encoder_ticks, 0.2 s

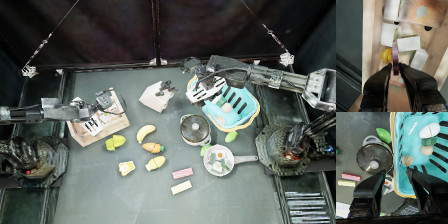R joints -28 -2 14 1 78 32, 146 -164 166, -1 -2 -100, 52 -85 1, 37. L joints 23 -13 53 23 46 -30, 148 275 53, 31 1 -95, -77 -59 -26, 9. Camera -252 -10 973, 42 -2 -91, -5 -100 0
1731,2025,2207,2060,2940,2407,37,2305,1896,2652,2315,2572,1710,9

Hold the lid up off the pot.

1731,2025,2207,2060,2940,2407,36,2305,1895,2652,2314,2569,1710,0
